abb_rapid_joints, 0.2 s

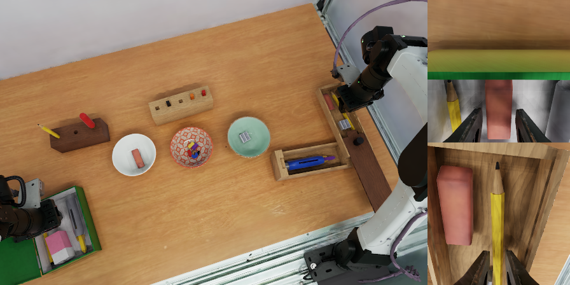R joints -22 119 94 -68 1 -26, 358 -451 60, -4 1 -100, 7 -100 -1, 15. L joints 16 100 58 -42 2 8, 305 386 19, 10 0 -99, 13 -99 1, 29. Camera 153 -3 759, 29 -9 -95, -29 -96 0
T_ROB_R: MoveAbsJ [-21.6,118.7,94.5,-67.7,0.7,-26.4], vmax, fine, tool0;
T_ROB_R: g_MoveTo 15.0;
T_ROB_L: MoveAbsJ [15.9,100.3,58.3,-42.1,1.6,7.8], vmax, fine, tool0;
T_ROB_L: g_MoveTo 29.3;

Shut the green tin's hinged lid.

T_ROB_R: MoveAbsJ [-21.7,118.0,100.0,-74.6,0.7,-25.4], vmax, fine, tool0;
T_ROB_R: g_MoveTo 14.4;
T_ROB_L: MoveAbsJ [15.9,97.4,62.9,-49.8,1.6,7.9], vmax, fine, tool0;
T_ROB_L: g_MoveTo 28.7;
